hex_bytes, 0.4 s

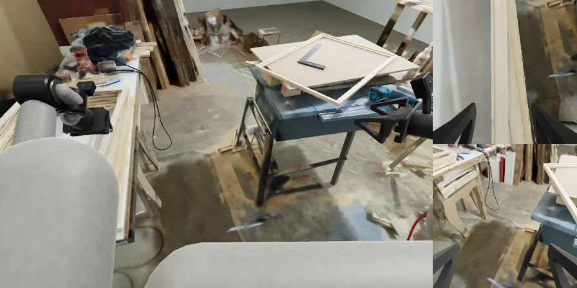R 391 355 438, -62 32 72, 76 1 65, 89. L -350 432 472, -4 86 51, 100 -1 9, 54. Base. Camera 498, -1 73 69, 100 1 0

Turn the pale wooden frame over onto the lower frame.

80080080080080080002380E7B58378108267E161A800800800
